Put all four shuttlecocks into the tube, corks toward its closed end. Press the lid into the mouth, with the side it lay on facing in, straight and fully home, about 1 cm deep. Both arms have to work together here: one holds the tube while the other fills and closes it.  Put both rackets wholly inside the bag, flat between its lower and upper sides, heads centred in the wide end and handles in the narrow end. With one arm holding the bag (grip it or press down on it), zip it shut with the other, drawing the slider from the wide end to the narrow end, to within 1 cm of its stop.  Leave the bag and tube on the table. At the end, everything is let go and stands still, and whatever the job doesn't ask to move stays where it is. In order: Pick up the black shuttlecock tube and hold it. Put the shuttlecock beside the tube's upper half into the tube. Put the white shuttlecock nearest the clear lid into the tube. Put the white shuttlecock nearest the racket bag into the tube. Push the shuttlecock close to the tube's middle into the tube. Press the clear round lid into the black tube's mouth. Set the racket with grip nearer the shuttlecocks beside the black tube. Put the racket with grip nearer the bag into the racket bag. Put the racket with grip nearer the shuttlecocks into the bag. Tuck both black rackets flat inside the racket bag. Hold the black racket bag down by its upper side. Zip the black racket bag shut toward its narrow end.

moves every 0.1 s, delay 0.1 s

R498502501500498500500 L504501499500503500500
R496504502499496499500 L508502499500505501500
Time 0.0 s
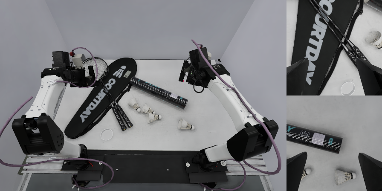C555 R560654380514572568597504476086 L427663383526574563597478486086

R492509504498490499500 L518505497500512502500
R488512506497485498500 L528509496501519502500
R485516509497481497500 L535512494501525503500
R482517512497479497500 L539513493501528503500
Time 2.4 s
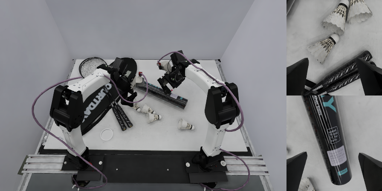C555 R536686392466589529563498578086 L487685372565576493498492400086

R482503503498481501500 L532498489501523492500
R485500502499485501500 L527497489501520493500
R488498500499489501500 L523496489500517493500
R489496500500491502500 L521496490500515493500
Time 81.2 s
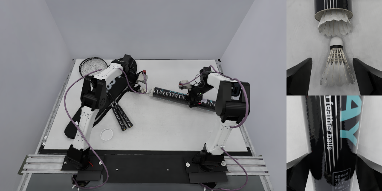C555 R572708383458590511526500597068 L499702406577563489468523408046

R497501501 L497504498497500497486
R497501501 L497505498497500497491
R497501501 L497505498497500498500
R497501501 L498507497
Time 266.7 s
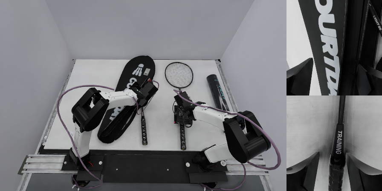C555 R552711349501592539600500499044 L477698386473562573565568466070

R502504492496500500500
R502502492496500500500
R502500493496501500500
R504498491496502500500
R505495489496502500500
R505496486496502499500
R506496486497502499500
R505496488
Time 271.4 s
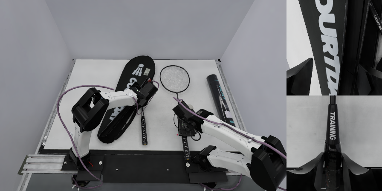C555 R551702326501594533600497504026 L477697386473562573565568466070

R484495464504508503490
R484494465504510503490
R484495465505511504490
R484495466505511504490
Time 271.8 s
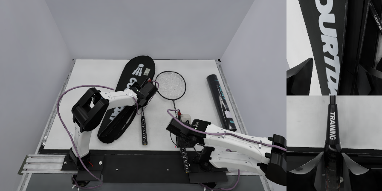C555 R547702310501594533600495509026 L477697386473562573565568466070

R483495466505512505490
R482495469505512505490
R480495471504511505490
R478493474504510506490
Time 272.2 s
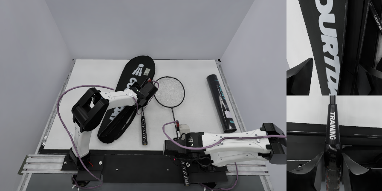C555 R545703298503594535599493509026 L477697386473562573565568466070

R476491477504508508490
R478491483503507508490
R480492486503507507490
R482492488503506506490
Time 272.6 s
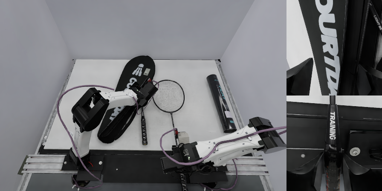C555 R542703291502593536600495507026 L477697386473562573565568466070

R483493488502504506490
R484492490502504506490
R485492491502504506490
R485492493502503505490
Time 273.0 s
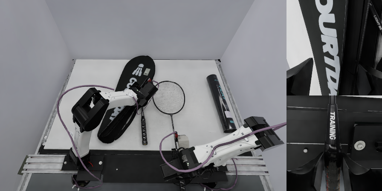C555 R541703287502593537600496506026 L477697386473562573565568466070

R485493492502502505490
R486493492501502504490
R486493492501502505490
R486492494501502505490
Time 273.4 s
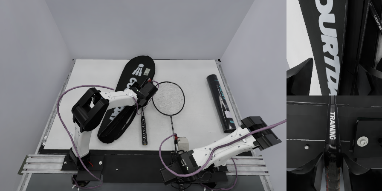C555 R540704286502593537600496507026 L477697386473562573565568467070

R486492495501503505490
R487492496501503504490
R487492497501502504490
R488492497501502504490
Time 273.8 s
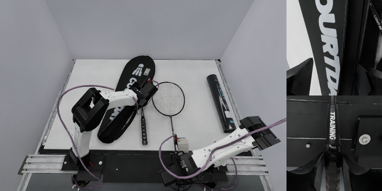C555 R540704285501593537600496506026 L477697386473562573565568467070

R489492498501502504490
R490494498501501504490
R495497501
R499499502
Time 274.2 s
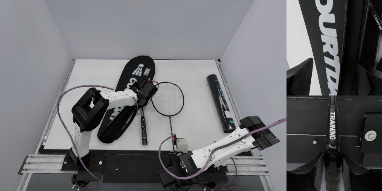C555 R537702284498593537600500505026 L477697386473562573565568467070

hold
hold
hold
hold
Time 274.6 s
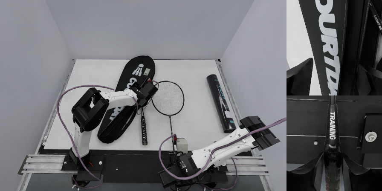C555 R537702285498592538600500505026 L477697386473562573565568467070

hold
R496500498
R493501496
R484502493499500500490
R477504489498501500490
R471504487497501501490
R467505485496501502490
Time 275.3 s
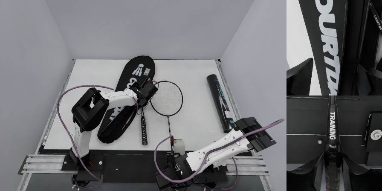C555 R532702283501592540600497505026 L477697386473562573565568467070

R469504485496501503490
R471503485496501503490
R474503485496500502490
R475502486496501502490
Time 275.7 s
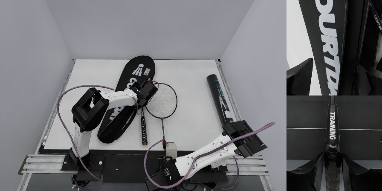C555 R525703280500592539600498505026 L477697386473562573565568467070

R476502487496501502490
R477502488496501502490
R479502489495502502490
R480502491495502501490
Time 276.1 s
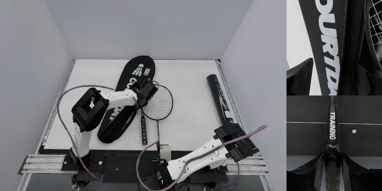C555 R518703277500592539600498505026 L477697386473562573565568467070

R481502492495502501490
R482502492494501501490
R483502494494502501490
R484502495494501500490
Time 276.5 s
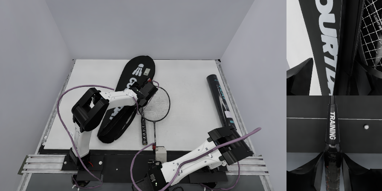C555 R513703276499592538600499503026 L477697386473562573565568467070

R486502495494501500490
R488502495494500500490
R489502496495500500490
R488502496495500500490
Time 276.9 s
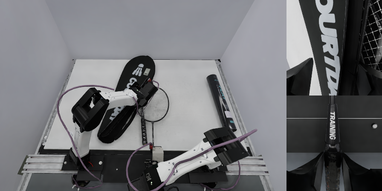C555 R510703276500593537600499502026 L477697386472562573565568467070

R488502497495499500490
R490502497495499500490
R493501497495499501490
R494501496495499501490
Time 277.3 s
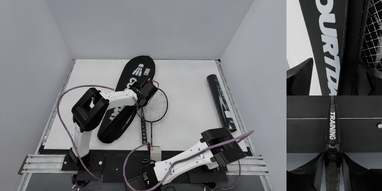C555 R508703276500593537600499502026 L477697386472562573565568467070

R495501496495499501490
R495501496496499501490
R495501496496499501490
R495501497496499501490
R497501497497500500490
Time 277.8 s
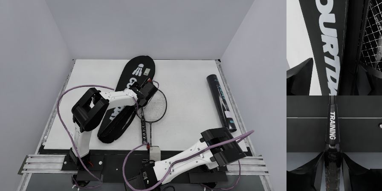C555 R507703275499594535600500503026 L477697386472562573565568467070

R498501498
hold
hold
hold
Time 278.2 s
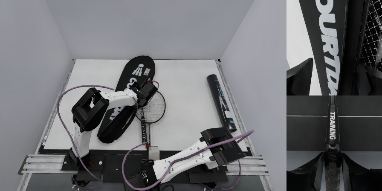C555 R506703275499594534600500503026 L477697386472562573565568467070

hold
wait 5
L503499499
L505497498
L512495495
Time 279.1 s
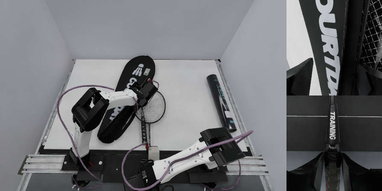C555 R506704275499594534600500503026 L476697386472562573565568467070

L519492492
L527490489
L532493485
L532496482
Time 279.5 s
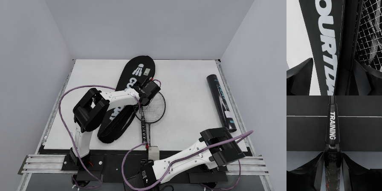C555 R506704275499594534600500503026 L481695385474563573567567467070

L530498481500499503500
L523498484500499504500
L518497486501499504500
L509495490501499504500
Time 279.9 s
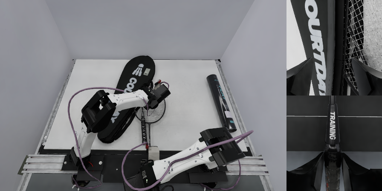C555 R506704275499594534600500503026 L492694380475563573567566466070

L503492494501499503500
L499480498501499503500
L498468500501499503500
L495460503501499501495
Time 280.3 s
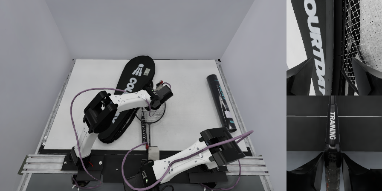C555 R506704275499594534600500503026 L493692378473564572566567466070

L491456505500498499495
L477469512496496496478
L467477521492493491481
L471483519492495491487
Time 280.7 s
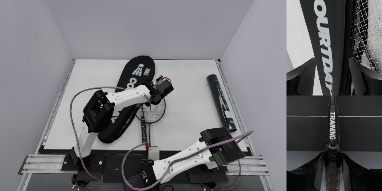C555 R506704275499594534600500503026 L489685382471566569569564467048

L473490520491495489477
L478495518490497487477
L482497517490498486484
L478497521491497485482
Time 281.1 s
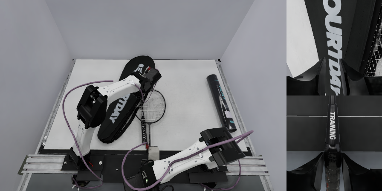C555 R506704275499594534600500503026 L478687389471575559578554469025

L476497524491497484483
L480497522492498484489
L481499524493498483494
L481502525494499482495
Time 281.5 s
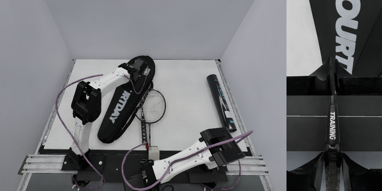C555 R506704275500594534600499503026 L467688397477584550587540473001

L483505524494499483500
L482508527495499482500
L482510529496499481500
L484512528496500481500
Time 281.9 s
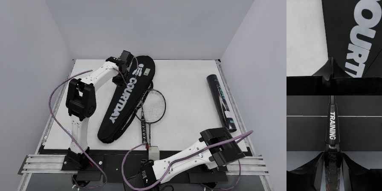C555 R506704275500594534600500503026 L459689403486589544594527477000

L482513529496500481500
L483513532497500480500
L489511528499501483500
L495516521499502486500
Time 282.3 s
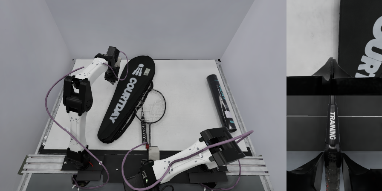C555 R506704275500594534600499503026 L447694412498592539599508485000

L501520516500504489500
L509524512501505491500
L510529510502505494500
L509533506501504496500
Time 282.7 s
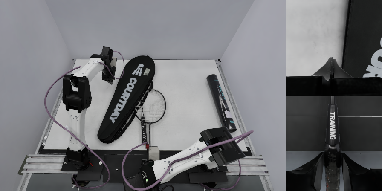C555 R506704275500594534600499503026 L446699414504592538599501486000

L509536504501504497500
L510532504501504497500
L512526504502504497500
R499500501 L514516505502504497500
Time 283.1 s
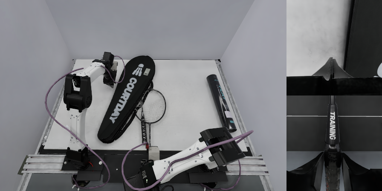C555 R506704275500594534600499503026 L446707414505593537599501486000

R497500502 L515510504502504497500
R494500505499499500490 L513507503501504497500
R490500508 L512507501500504498500
R486500510 L512507500500504498500
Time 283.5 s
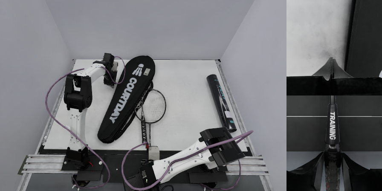C555 R506704275500594533600499502026 L446709415505592539599500486000

R483499510 L512507500500503498500
R480498509499496502490 L512507500500503498500
R478497508499495503490 L510507499499503498500
R475496509500495503490 L507506498499503498500
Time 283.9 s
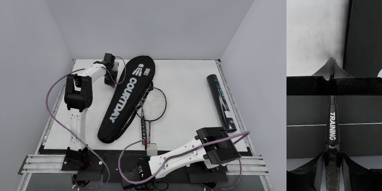C555 R504705279503595532600497500026 L448710415507592539599500484000

R473496509500495504490 L503503499
R470496510501495504490
R470496511502494504490
R468496513502494504490
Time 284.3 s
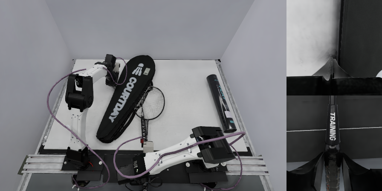C555 R499705281504595531600496499026 L449711415508592538599498483000

R468496514503494504490
R468495517503494504490
R468495519503494505490
R468495523503494505490
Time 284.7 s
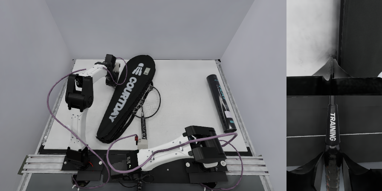C555 R493705284504595530600496499026 L450711415509592538598498482000

R467494525504494505490
R467494527504495505490
R468494528504495505490
R472494529504495505490
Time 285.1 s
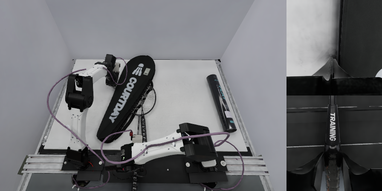C555 R488706290504596529600496500026 L450711415509592538598498482000

R476494529505495505490
R479493525505495505490
R481493522505495505490
R481493521505496505490
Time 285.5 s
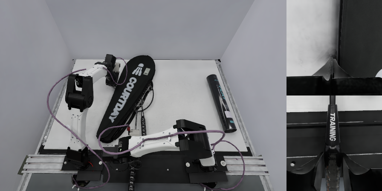C555 R485706295504596529600496500026 L450711415509592538598498482000

R481493521505496505490
R481494520505496505490
R482494519505496505490
R482494518505497505490
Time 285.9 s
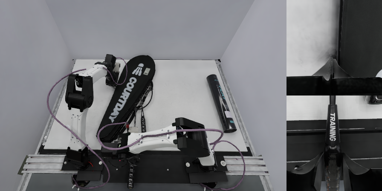C555 R484706298504596529600495501026 L450711415509592538598498482000

R482493519505497505490
R483493517505497505490
R484493515506497505490
R486494512506497505490
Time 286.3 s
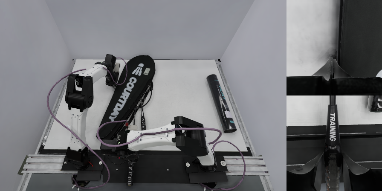C555 R483706300504596529600495501026 L450711415509592538598498482000

R486494511506497505490
R485494511506497505490
R486494511506497505490
R486494511505497505490
R489494510505497504490
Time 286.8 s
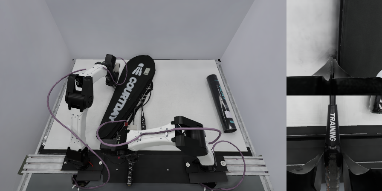C555 R482705300503596529600496502026 L449711415509592538598498482000

R492495509505499503490
R496497507504499502490
R498498505
R500499502
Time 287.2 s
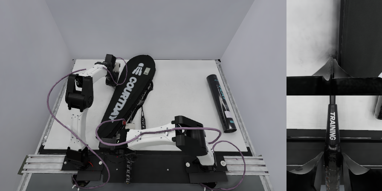C555 R480704303500595532600499504026 L449711415509592538598498482000

hold
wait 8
R501500502
R501500506
R502500514
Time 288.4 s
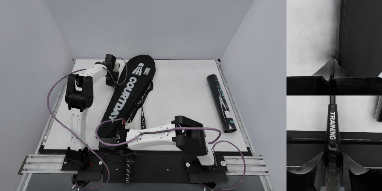C555 R480704304499594534600499504026 L449711415509592538598498482000

R503500521500501499490
R504500526
R505500527501500499490
R505501527
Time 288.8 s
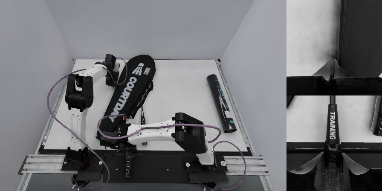C555 R480704311500594534600499502026 L449711415509592538598498482000

R506501528
R507501529
R508502530
R508502528
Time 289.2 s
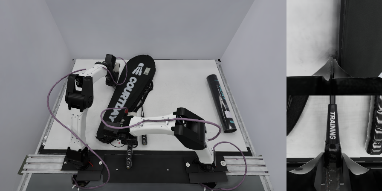C555 R481704321500594535600500501026 L449711415509592538598498482000

R508503526500497499490
R508505524
R508506522500498499490
R507507521
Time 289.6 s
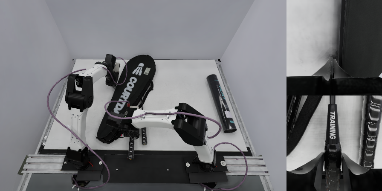C555 R483705329500593536600499501026 L449711415509592538598498482000

R506508521501498499490
R506509521
R506511522
R505511521500499499490
